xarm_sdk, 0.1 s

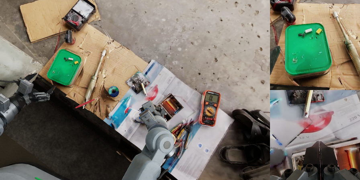R 515 -245 134, 48 19 -85, 77 -55 31, 2. L 418 224 232, 81 -10 -58, -13 -99 0, 101. Camera 361 -217 1198, 17 8 -98, 41 -91 0
right.set_servo_cartesian([515.3, -244.9, 133.8, 159.9, -24.7, 63.1])
right.set_gripper_position(13)
left.set_servo_cartesian([418.5, 223.6, 231.6, -179.9, -54.7, -7.5])
left.set_gripper_position(850)

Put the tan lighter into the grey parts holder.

right.set_servo_cartesian([533.8, -222.2, 118.7, 164.1, -25.1, 58.3])
right.set_gripper_position(208)
